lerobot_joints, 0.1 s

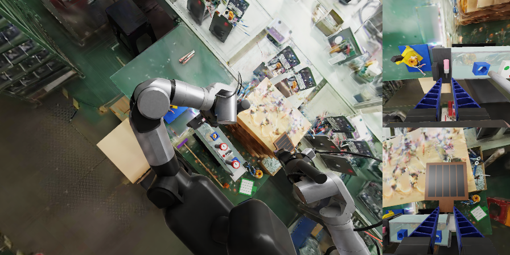R joints 57 -154 -91 -110 -98 71 -7, 428 -110 361, 43 5 -90, -13 -98 -12, 36. L joints 43 130 57 -120 116 73 47, 296 266 293, 0 0 -100, -8 -100 0, 26. Camera 75 312 1058, 18 -4 -98, 71 -68 16
{"right_j1.pos": 57.0, "right_j2.pos": -153.5, "right_j3.pos": -91.2, "right_j4.pos": -109.9, "right_j5.pos": -97.9, "right_j6.pos": 71.4, "right_j7.pos": -7.4, "right_grip.pos": 35, "left_j1.pos": 43.3, "left_j2.pos": 130.0, "left_j3.pos": 56.9, "left_j4.pos": -120.4, "left_j5.pos": 116.1, "left_j6.pos": 73.0, "left_j7.pos": 47.2, "left_grip.pos": 25}

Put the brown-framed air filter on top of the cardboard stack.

{"right_j1.pos": 58.6, "right_j2.pos": -157.0, "right_j3.pos": -88.9, "right_j4.pos": -105.9, "right_j5.pos": -92.2, "right_j6.pos": 69.6, "right_j7.pos": -11.8, "right_grip.pos": 21, "left_j1.pos": 43.3, "left_j2.pos": 130.0, "left_j3.pos": 56.9, "left_j4.pos": -120.4, "left_j5.pos": 116.1, "left_j6.pos": 73.0, "left_j7.pos": 47.2, "left_grip.pos": 24}
